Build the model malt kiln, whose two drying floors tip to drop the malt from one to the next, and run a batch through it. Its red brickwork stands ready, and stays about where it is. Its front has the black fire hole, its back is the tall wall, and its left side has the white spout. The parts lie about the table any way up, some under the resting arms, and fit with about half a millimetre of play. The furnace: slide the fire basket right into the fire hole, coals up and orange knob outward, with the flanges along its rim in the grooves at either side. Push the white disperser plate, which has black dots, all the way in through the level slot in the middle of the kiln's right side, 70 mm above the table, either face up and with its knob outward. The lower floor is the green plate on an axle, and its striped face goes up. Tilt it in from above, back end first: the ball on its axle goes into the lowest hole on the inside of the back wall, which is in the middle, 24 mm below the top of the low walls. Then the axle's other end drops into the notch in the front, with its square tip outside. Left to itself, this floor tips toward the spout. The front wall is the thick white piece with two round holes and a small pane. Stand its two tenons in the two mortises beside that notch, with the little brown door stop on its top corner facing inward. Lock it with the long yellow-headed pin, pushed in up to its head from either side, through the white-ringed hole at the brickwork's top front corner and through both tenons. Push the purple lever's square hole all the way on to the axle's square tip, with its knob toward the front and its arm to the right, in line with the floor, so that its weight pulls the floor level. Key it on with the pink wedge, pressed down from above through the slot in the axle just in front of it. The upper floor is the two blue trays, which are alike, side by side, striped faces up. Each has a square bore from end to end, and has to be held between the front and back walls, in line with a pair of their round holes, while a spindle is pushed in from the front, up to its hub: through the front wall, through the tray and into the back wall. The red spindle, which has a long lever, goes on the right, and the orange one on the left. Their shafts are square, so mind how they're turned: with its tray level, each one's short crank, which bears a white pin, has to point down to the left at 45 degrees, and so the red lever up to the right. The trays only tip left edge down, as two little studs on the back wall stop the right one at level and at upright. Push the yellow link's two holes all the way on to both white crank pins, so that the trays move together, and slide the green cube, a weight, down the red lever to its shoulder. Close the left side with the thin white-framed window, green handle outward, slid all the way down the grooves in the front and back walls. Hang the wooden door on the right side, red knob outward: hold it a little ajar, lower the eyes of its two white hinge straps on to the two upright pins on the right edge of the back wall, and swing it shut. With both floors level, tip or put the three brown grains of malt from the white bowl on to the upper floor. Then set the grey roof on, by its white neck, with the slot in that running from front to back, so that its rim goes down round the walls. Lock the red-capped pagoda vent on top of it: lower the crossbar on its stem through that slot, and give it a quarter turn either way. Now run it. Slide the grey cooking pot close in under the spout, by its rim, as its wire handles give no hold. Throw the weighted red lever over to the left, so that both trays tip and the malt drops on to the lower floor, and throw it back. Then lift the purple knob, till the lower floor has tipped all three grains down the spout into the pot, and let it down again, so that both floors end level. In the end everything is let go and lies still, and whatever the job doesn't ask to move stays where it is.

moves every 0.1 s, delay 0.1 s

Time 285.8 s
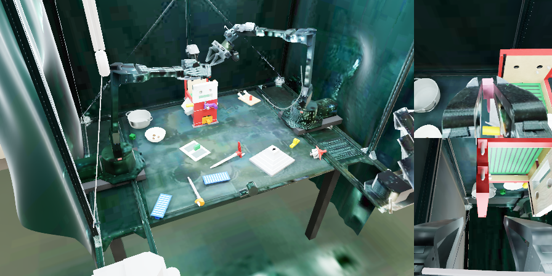C538 R503665611435571473463502593046 L480663571458540581591511541011

L538517486504509520490
L538517483505509519490
L537517482505510519490
L536517480505510519490
